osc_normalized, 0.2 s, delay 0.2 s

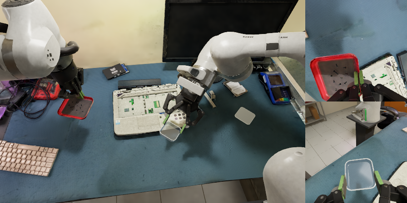R 316 -109 124, -67 57 -48, 61 79 9, 59. L 451 203 169, 2 -7 -100, 94 -34 4, 4. Camera 6 -6 723, 58 -6 -81, -11 -99 0

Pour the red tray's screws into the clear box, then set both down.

[0.081, 0.120, 0.159, 0.080, 0.076, -0.178, 0.57, -0.015, -0.152, 0.243, -0.043, -0.012, -0.110, 1.00]
